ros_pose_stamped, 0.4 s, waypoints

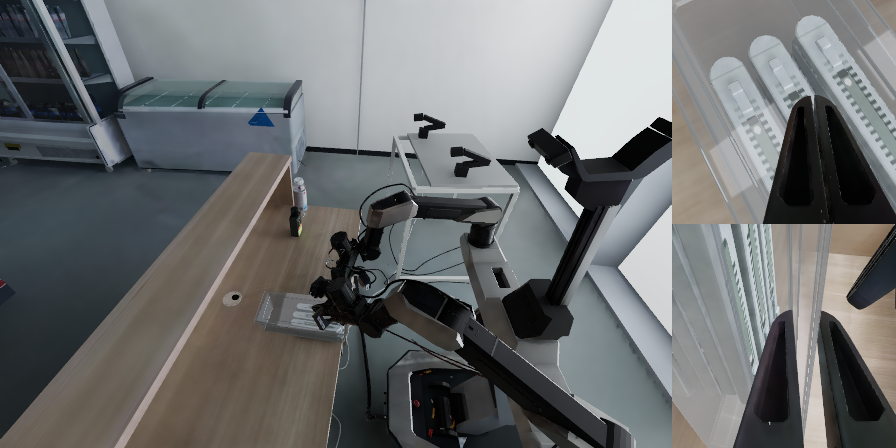R 499 -54 89, 27 94 -19, 3 19 98, 8. L 539 9 115, 70 -44 -56, -53 -85 0, 0. Camera 422 538 864, 8 -78 -62, -99 -11 0
right_pose: {position: {x: 0.4988, y: -0.0538, z: 0.0889}, orientation: {x: 0.100, y: 0.765, z: 0.629, w: 0.095}}
right_gripper: {position: 0.0076}
left_pose: {position: {x: 0.5393, y: 0.0090, z: 0.1153}, orientation: {x: 0.849, y: -0.242, z: 0.451, w: 0.131}}
left_gripper: {position: 0.0000}

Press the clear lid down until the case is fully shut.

right_pose: {position: {x: 0.4944, y: -0.0600, z: 0.0840}, orientation: {x: 0.108, y: 0.769, z: 0.624, w: 0.089}}
right_gripper: {position: 0.0000}
left_pose: {position: {x: 0.5544, y: 0.0058, z: 0.1002}, orientation: {x: 0.840, y: -0.249, z: 0.463, w: 0.136}}
